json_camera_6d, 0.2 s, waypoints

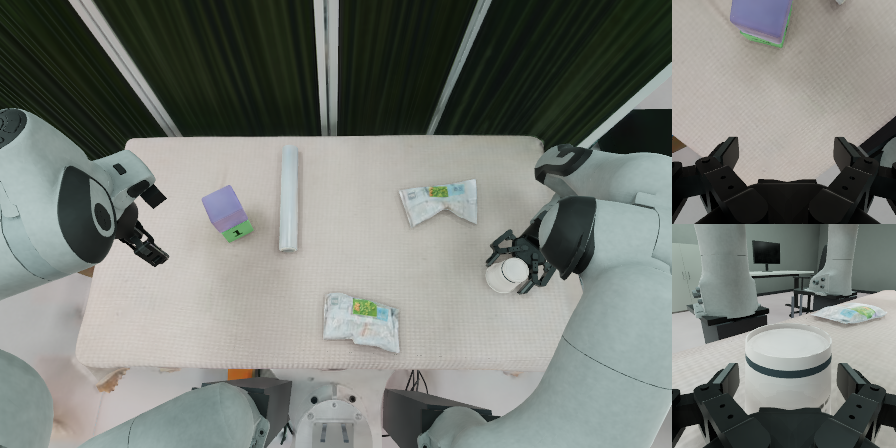R 401 128 850, -70 70 -12, -70 -66 26, 85. L -344 32 657, -1 38 92, 71 65 -26, 85. Camera 872, 1 -38 -93
{"right": {"position": [0.401, 0.128, 0.850], "rotation": [-0.105, -0.263, -0.959, -0.703, -0.663, 0.259], "gripper": 0.085}, "left": {"position": [-0.344, 0.032, 0.657], "rotation": [0.705, -0.654, 0.274, 0.709, 0.654, -0.264], "gripper": 0.085}}

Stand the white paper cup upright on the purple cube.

{"right": {"position": [0.392, 0.136, 0.847], "rotation": [-0.110, -0.258, -0.960, -0.702, -0.664, 0.258], "gripper": 0.085}, "left": {"position": [-0.345, 0.032, 0.657], "rotation": [0.705, -0.654, 0.274, 0.709, 0.654, -0.264], "gripper": 0.085}}
